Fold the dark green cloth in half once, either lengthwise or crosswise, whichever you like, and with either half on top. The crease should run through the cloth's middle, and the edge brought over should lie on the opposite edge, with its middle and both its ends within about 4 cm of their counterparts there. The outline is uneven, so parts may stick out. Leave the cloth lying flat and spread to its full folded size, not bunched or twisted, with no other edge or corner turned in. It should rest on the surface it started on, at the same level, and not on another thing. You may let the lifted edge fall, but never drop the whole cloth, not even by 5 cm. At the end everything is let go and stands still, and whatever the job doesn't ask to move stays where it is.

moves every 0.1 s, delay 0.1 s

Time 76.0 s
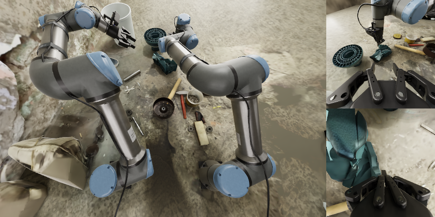C567 R526682440494600505567500574001 L454638429577564503503500400057

R503501506
R503502505
R503502505
R503501504
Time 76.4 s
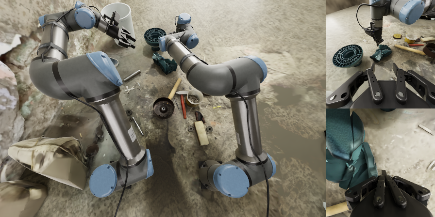C567 R527683442494600505567500574001 L454638429577564503503500400057

R503501504
R502501503
R502501503
R501501503
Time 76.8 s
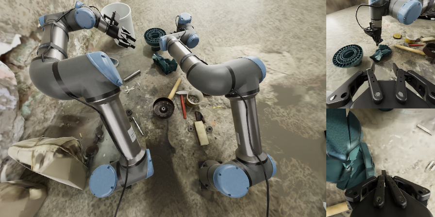C567 R528683443494600505567500574001 L454638429577564503503500400057

R502501502
R501501502
R502501502
R501501503
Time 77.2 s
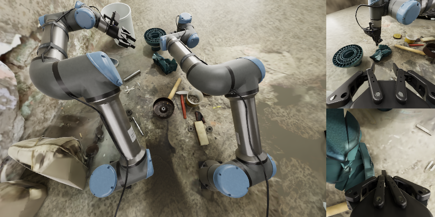C567 R528683444494600505567500574001 L454638429577564503503500400057

R502501502
R501500502
R502500502
R502501503
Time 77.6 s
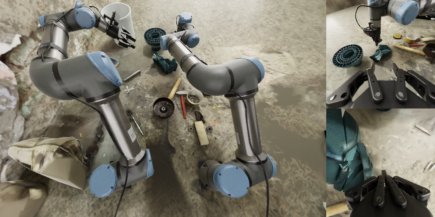C567 R529684445494600505567500574001 L454638429577564503503500400057

R502501502
R501501502
hold
hold
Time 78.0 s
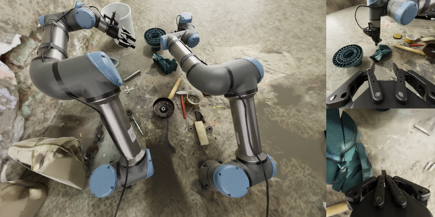C567 R529684445494600505567500574001 L454638429577564503503500400057

hold
hold
hold
R511489497502498502540
R521478494504495504540
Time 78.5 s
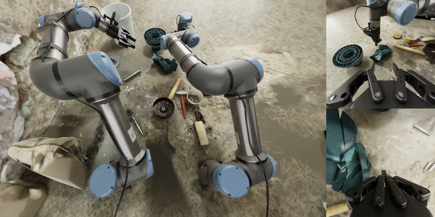C567 R530684446494600505567500574001 L454638429577564503503500400057

R530470491505494506540
R530470490505495505540
R525479491504496506540
R518485493504495506540
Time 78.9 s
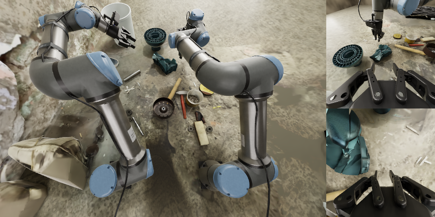C567 R539675442487599509562500578046 L454638429577564503503500400057

R513491495503495507536
R510492496503496505522
R511493496502497504510
R512493495502497504500
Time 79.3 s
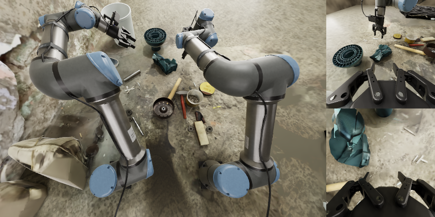C567 R544672440480597512557502582088 L454638429577564503503500400057

R514492494502496504500
R514492494503496504500
R514492494503496504500
R514492494502497504500
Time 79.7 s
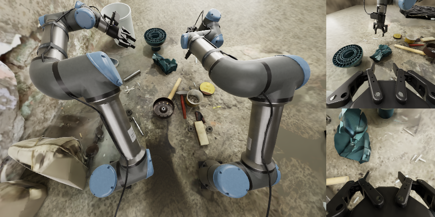C567 R549670438474596513553503584088 L454638429577564503503500400057

R512493495502497503500
R512493495502497503500
R513493494502497504500
R514492494502497504500
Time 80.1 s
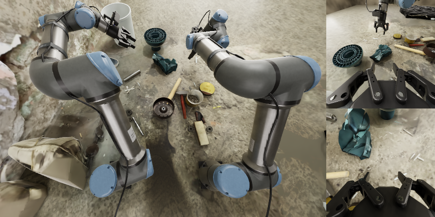C567 R554668436470594514550503587088 L454638429577564503503500400057

R513492494502497504500
R513492494502497504500
R514492494502497504500
R513492495502497503500
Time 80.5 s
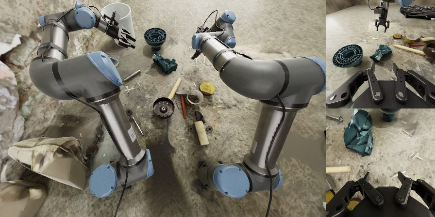C567 R559666434464592515546504588088 L454638429577564503503500400057

R512492495502497503500
R512492494502497504500
R514493493502497504500
R514493494502497504500
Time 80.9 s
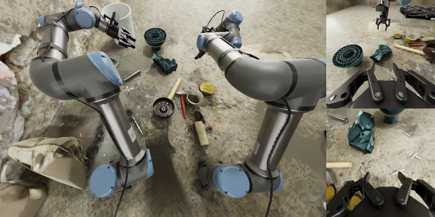C567 R563664432459590515543504590088 L454638429577564503503500400057

R514492494502497504500
R514492494502497504500
R512493494502497503500
R512493494502497503500
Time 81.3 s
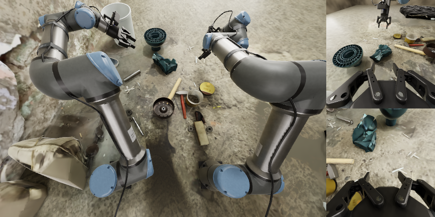C567 R568662430455588515540504592088 L454638429577564503503500400057

R512493494502497504500
R514492493502497504500
R514493494502496504500
R514493493502496504500
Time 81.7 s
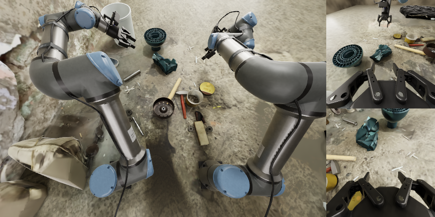C567 R573660428450585516535504593088 L454638429577564503503500400057

R514492494502497504500
R512494494501498503500
R512493494501497503500
R513493494502497504500
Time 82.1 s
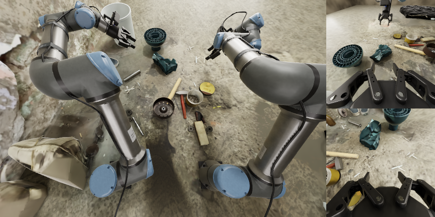C567 R578658426445582515532504595088 L454638429577564503503500400057

R514492494503496504500
R514493494502497504500
R513492494502497504500
R513492495502497504500
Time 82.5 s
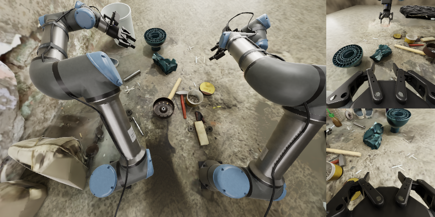C567 R583656424441579514527503596088 L454638429577564503503500400057

R512494495502497503500
R508496497
R507497497501499502500
R507497497501498502500
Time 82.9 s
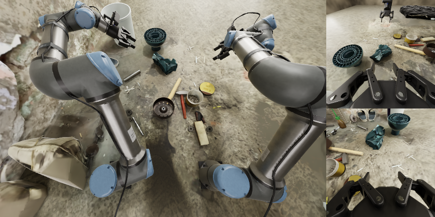C567 R587654422438577514524502597088 L454638429577564503503500400057

R508496496501498502500
R507496497501498502500
R506497497
R507496498501498502500
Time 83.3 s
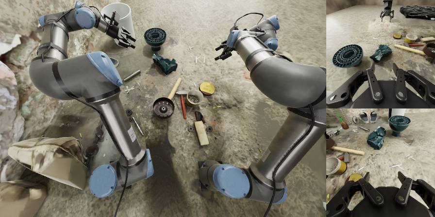C567 R589653421435575514522501598088 L454638429577564503503500400057

R506498498
R505497498501499502500
R504498498
R504498498501499501500
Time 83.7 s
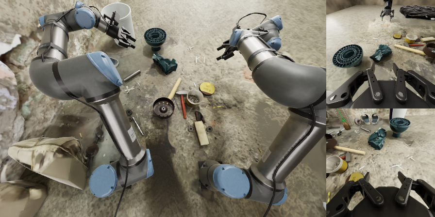C567 R591652420434574513521501598088 L454638429577564503503500400057

R504497499
R503497499501499501500
R503498499
R503499499
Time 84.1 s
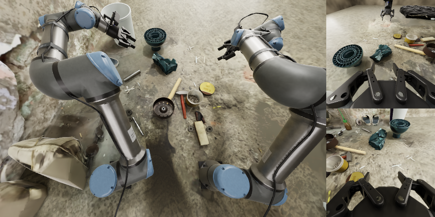C567 R593651419433573513520500598088 L454638429577564503503500400057

R502499499500499501500
R502499499
R502499499
R503499499
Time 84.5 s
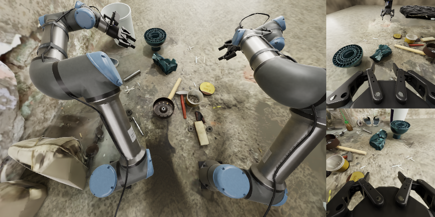C567 R593651419432572513519501598088 L454638429577564503503500400057

R502499499500499501500
R502498499
R502499499
R503499499
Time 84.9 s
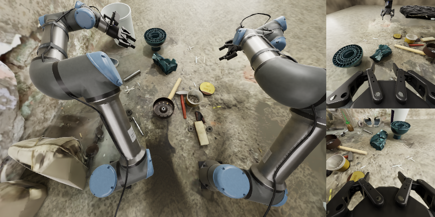C567 R594651419431571512518501598088 L454638429577564503503500400057

R503498499501499501500
R502498500
hold
hold
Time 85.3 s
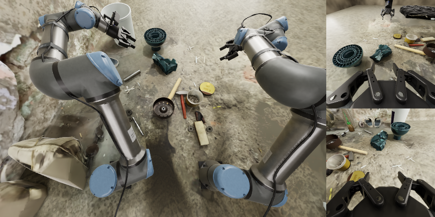C567 R595650418430571512517500599088 L454638429577564503503500400057

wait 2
L505501499501498503509
L511503498503496506509
L516504497504495509508
L517502497504495509500
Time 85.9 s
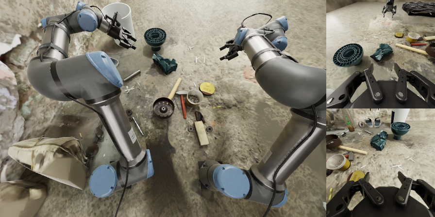C567 R595650418430570512517500599088 L456639429574567506506502400067

L516502497503495509500
L516502497504495508500
L516503497504495509500
L516503497504495509500
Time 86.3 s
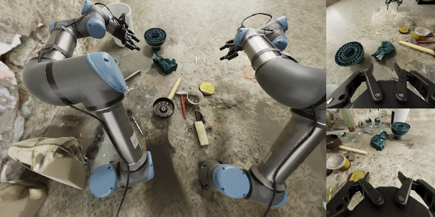C567 R595650418430570512517500599088 L461641428565575514512508401067

L516503497504495509500
L516503497504496508500
L517503497504496508500
L516502497504495509500
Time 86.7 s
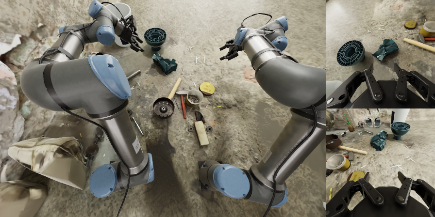C567 R595650418430571512517500599088 L467642427556580521517514402067

L516503497504495509500
L516503497504495509500
L516503498504495508500
L516502497504495508500
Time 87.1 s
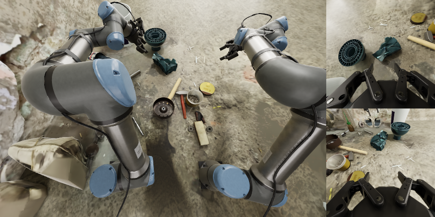C567 R595650418430571512517500599088 L472644427545585528521521404067

L516502497504495508500
L516502497504496509500
L516503497504495509500
L516503497504495509500
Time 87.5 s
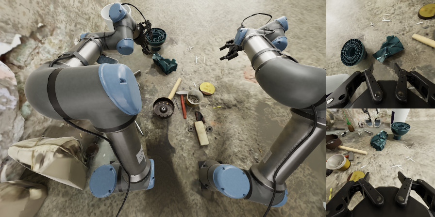C567 R595650418430571512517500599088 L477645426535587534524527407067

L516503497504495508500
L516502497504496509500
L516502497504495509500
L516502497504495509500
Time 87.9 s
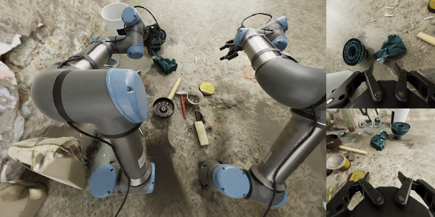C567 R595650418430571512517500599088 L483646425521589541526535410067

L515503497504494510500
L515503497505494511500
L514504498505494511500
L514506499504495509500
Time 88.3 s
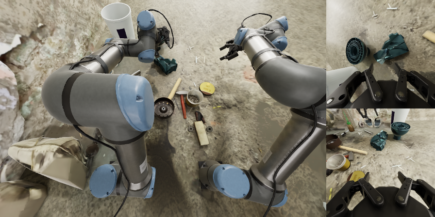C567 R595650418430571512517500599088 L488647424508588546527542414067

L514507500503495508500
L515507500503496507500
L516506501504496507500
L513505501503497506500
